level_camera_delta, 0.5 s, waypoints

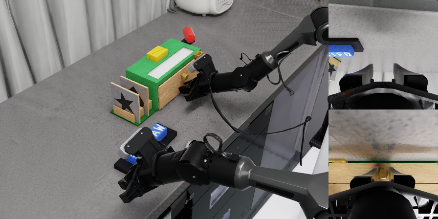R 68 775 1065, -70 49 52, -59 0 -81, 21. L -75 690 611, -61 67 43, -57 0 -82, 40. Camera 806, 0 63 78, 100 0 0

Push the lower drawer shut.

R504499496498500500515 L498503510500503495501
